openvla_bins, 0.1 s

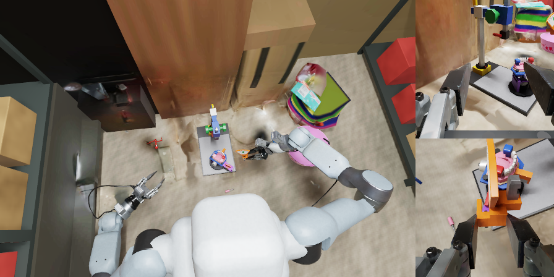R 209 92 1315, -68 31 66, 14 -83 54, 28. L -234 183 1221, 67 -66 34, 74 63 -24, 53. Camera 1493, -1 -34 -94

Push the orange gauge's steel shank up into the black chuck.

118 125 133 131 122 125 36 128 128 128 128 128 128 137
